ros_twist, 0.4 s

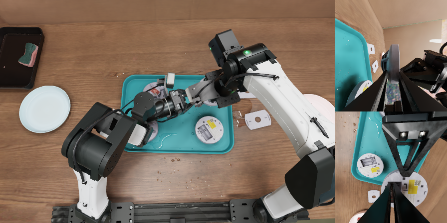R 331 -100 155, 7 16 -99, 94 31 11, 6. L 347 -61 136, 32 -95 -1, -12 -5 99, 22. Camera 63 35 809, 33 0 -94, -3 -100 -1

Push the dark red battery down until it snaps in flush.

right_twist: {linear: {x: 0.004, y: -0.013, z: 0.085}, angular: {x: 0.06, y: -0.25, z: -0.01}}
right_gripper: {position: 0.006}
left_twist: {linear: {x: 0.003, y: 0.001, z: 0.005}, angular: {x: 0.00, y: 0.00, z: 0.00}}
left_gripper: {position: 0.000}
